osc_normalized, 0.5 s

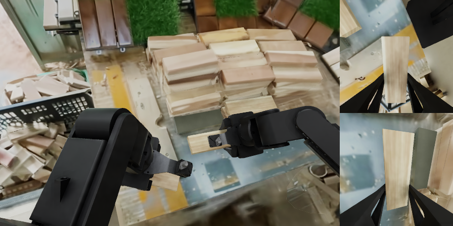R 550 -87 27, 26 18 -95, 96 2 27, 48. L 500 142 62, -8 -18 -98, -90 43 -1, 47. Camera 392 173 583, 41 -21 -89, -23 -97 12

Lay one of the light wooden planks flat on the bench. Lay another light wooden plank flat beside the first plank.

[0.015, -0.014, 0.083, 0.005, 0.003, -0.005, -0.38, -0.050, -0.064, -0.007, 0.004, -0.004, 0.471, 0.31]
